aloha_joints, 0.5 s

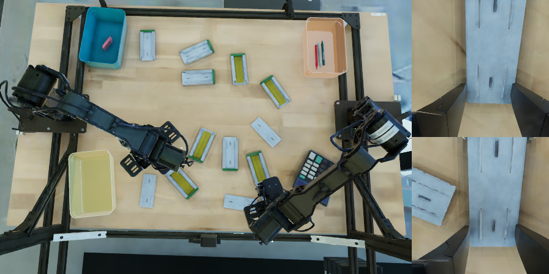R joints 47 121 80 -47 -3 118, -286 -193 21, -5 -1 -100, 31 -95 -1, 38. L joints -22 109 63 -47 -2 24, -115 178 22, 5 5 -100, -69 72 0, 39. Camera -246 18 1004, 18 0 -98, 2 -100 1
[-0.383, 1.896, 1.093, -0.821, -0.037, 0.415, 0.48, 0.816, 2.111, 1.396, -0.816, -0.044, 2.052, 0.48]

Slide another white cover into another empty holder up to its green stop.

[-0.421, 2.016, 1.250, -0.836, -0.024, 0.378, 0.44, 0.726, 2.070, 1.310, -0.788, -0.018, 1.962, 0.43]
